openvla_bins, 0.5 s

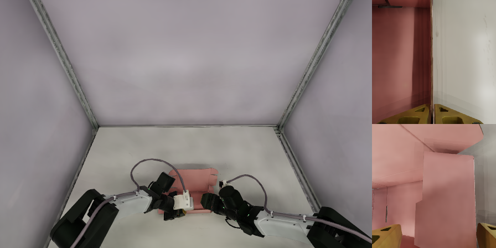R 103 331 813, -48 7 87, 82 38 43, 58. L -9 373 800, 63 54 56, 3 70 -71, 1. Camera 861, 1 -70 -71

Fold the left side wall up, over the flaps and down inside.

128 128 128 129 129 127 156 128 128 128 128 128 128 0
